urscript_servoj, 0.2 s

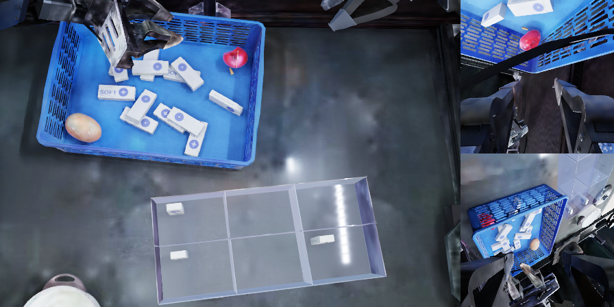R joints -68 19 -7 47 91 119, 322 -163 211, -43 61 -67, -84 2 55, 49. L joints 53 16 20 -81 30 92, 344 59 131, 19 -80 -56, 92 34 -17, 37. Camera 1 0 729, 24 -4 -97, -1 -100 4
servoj([-1.1945, 0.3339, -0.1213, 0.8175, 1.5873, 2.0849]) # right
rq_move(55) # right
servoj([0.9169, 0.2837, 0.3416, -1.4192, 0.5285, 1.5999]) # left
rq_move(104) # left

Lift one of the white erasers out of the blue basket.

servoj([-1.1757, 0.3731, -0.1504, 0.8343, 1.6038, 2.1043]) # right
rq_move(58) # right
servoj([0.9125, 0.2702, 0.3391, -1.4226, 0.5340, 1.6004]) # left
rq_move(108) # left
